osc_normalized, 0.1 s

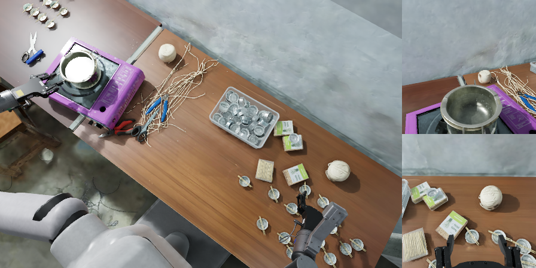R 468 -218 152, 80 13 -59, 15 -99 -2, 70. L 177 702 172, 94 -11 -32, -12 -99 -1, 36. Camera 202 28 1034, 20 19 -96, 68 -73 0

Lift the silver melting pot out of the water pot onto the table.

[0.000, 0.000, 0.000, 0.000, 0.000, 0.000, -1.00, -0.001, 0.006, 0.074, -0.010, -0.004, 0.001, 0.57]
